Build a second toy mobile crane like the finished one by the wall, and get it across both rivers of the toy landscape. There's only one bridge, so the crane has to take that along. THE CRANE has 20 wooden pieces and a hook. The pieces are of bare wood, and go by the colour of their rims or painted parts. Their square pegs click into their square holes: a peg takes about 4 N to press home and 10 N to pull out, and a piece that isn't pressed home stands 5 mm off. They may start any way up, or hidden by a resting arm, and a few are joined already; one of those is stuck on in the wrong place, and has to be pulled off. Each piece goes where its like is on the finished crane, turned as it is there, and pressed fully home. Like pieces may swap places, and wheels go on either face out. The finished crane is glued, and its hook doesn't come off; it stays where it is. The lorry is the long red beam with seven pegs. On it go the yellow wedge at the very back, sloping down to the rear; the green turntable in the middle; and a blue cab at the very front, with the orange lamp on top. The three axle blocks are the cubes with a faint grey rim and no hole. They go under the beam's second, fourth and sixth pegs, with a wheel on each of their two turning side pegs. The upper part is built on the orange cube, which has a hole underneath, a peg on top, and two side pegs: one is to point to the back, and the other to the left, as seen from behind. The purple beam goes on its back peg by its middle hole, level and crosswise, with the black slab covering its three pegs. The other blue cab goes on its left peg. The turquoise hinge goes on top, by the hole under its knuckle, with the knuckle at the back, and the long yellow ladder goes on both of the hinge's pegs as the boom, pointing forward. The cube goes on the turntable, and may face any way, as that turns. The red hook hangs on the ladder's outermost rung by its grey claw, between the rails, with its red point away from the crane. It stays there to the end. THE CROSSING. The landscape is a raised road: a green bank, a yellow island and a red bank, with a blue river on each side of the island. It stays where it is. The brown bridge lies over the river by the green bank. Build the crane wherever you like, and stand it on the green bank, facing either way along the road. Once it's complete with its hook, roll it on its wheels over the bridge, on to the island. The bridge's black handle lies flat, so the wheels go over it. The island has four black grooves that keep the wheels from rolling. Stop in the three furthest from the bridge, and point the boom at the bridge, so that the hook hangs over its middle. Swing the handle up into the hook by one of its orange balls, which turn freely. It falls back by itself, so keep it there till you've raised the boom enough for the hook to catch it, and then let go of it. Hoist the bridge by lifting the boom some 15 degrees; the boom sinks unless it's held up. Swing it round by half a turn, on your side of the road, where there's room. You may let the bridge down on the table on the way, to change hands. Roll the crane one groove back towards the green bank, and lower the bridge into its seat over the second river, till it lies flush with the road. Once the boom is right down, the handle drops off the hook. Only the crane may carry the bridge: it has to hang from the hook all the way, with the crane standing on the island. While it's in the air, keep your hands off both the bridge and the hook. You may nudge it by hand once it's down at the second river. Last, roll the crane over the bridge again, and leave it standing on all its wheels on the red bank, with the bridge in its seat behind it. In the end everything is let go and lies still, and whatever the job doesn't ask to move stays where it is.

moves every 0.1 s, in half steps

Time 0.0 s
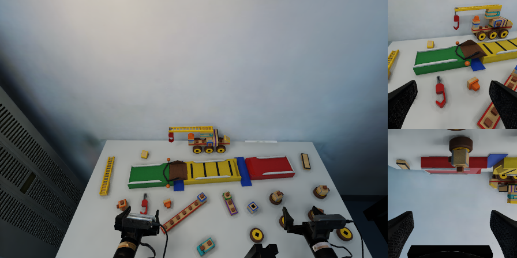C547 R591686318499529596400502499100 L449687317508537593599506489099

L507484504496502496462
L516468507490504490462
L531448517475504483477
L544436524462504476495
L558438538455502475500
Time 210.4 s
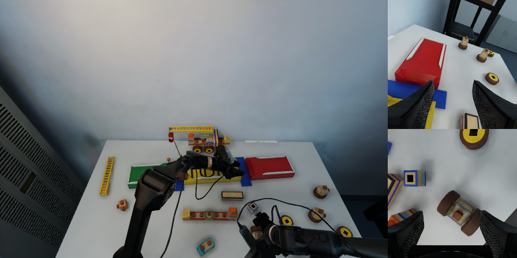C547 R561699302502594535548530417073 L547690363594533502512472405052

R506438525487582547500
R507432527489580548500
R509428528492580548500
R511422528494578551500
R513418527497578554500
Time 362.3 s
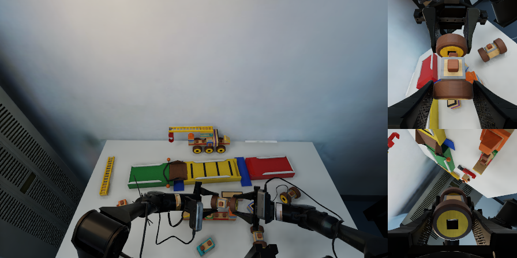C547 R531679318409528529492559419051 L517683322593533515492559420051

R497500503
R496502501
R497502503
hold
hold
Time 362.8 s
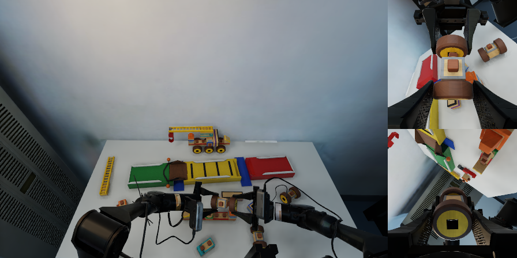C547 R530679318409528529492558419051 L517683322593533515492559420051

hold
R497502503
R493502504
R493502504
R494502506
R496500504 L501498496
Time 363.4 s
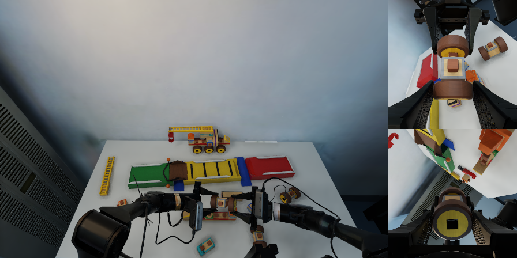C547 R529680318409528530492558419051 L517684323593534516492559419051

L501498496
R496502507500496503490 L501496496
R494506511500492506490 L501496496
R492508514499490507490 L503494494
R490506513500490506490 L506492492499504496490
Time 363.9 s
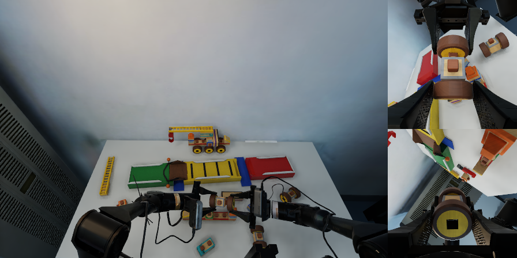C547 R528682320407526527493557418051 L516685324592536518493558419051

R489506511500490506490 L508488489500506494490
R490504507500492503490 L510486484500508494490
R489504506500492503490 L513484482501508493490
R487504507501492501490 L514482480500510492490
R489502506501494501490 L516480479501512490490
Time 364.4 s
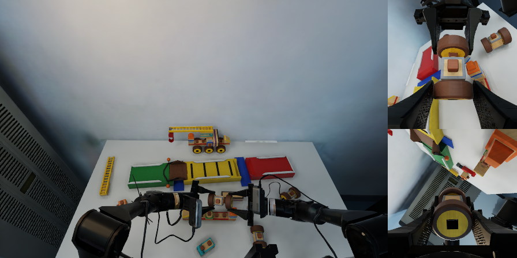C547 R527683322406524524494557418051 L514687326590538520494557418051

R492500503 L518478476501512490490
R492498500 L520476474503514489490
R493498499 L521476473503514489490
R493498499 L520476472503514489490
R493496499 L520474472503514489490
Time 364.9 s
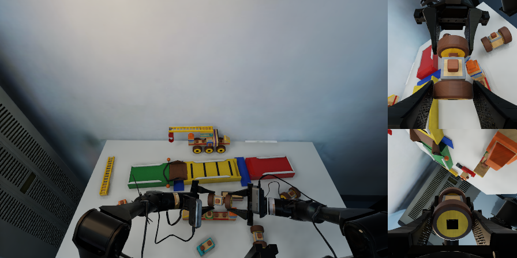C547 R527684322406524523495557418051 L514687326590538520494557418051

R493496499 L521474473503514489490
R496498501 L518476476504512490490
R496498501 L518476476504512490490
R490498501500496503490 L518476476504512490490
R486502503499494504490 L518476476504512490490
R483504506500494506490 L517476477504512490490
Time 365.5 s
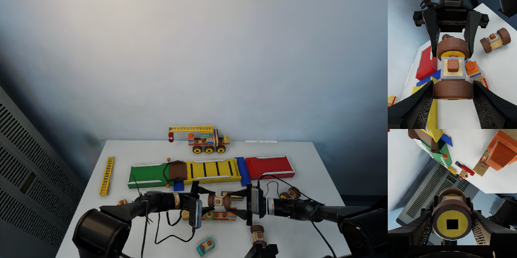C547 R526684322405523522496558419051 L514687325590538520494556418051

R479504507499494507490 L517476477504512490490
R480500503499494504490 L518474476503512489490
R479500501499494504490 L521472473504514487490
R479500499499492504490 L523470472504516487490
R482498499497494503490 L523470472504516487490
